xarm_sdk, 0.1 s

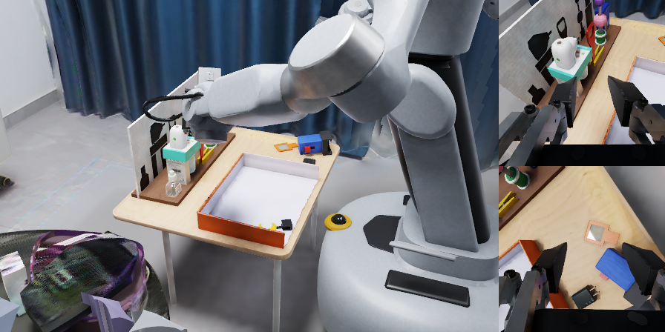R 314 -216 139, 47 4 -88, -50 -81 -31, 59. L 440 150 212, 44 -70 -56, -88 -46 -11, 34. Camera -54 1102 756, 32 -80 -51, -93 -36 -1
right.set_servo_cartesian([313.6, -215.5, 138.6, -160.9, -20.7, -39.0])
right.set_gripper_position(508)
left.set_servo_cartesian([440.1, 150.2, 211.6, -168.7, -55.3, -71.7])
left.set_gripper_position(296)

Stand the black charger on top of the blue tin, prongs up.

right.set_servo_cartesian([308.6, -207.1, 132.1, -161.6, -17.0, -42.6])
right.set_gripper_position(518)
left.set_servo_cartesian([425.7, 183.6, 211.3, -167.4, -54.0, -70.8])
left.set_gripper_position(302)
